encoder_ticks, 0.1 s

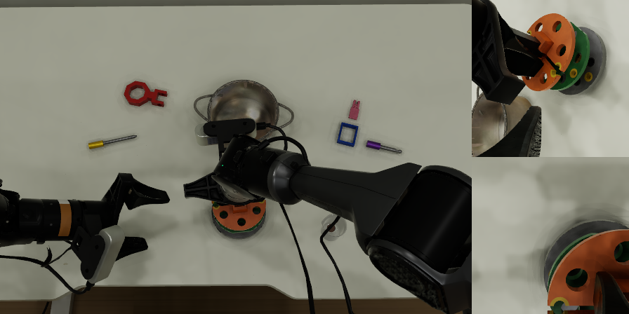R joints 53 122 -73 -13 38 53, 267 2 82, 17 3 -98, 17 -99 0, 24. L joints 2 110 -18 80 -54 60, 203 137 105, 16 -81 -57, -58 39 -72, 92. Camera 6 -3 885, 37 1 -93, 3 -100 0
2652,3435,1218,1905,2479,2649,24,2068,3303,1838,2956,1431,2731,92

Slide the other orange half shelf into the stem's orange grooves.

2681,3415,1271,1807,2428,2766,19,2068,3303,1838,2956,1431,2731,93
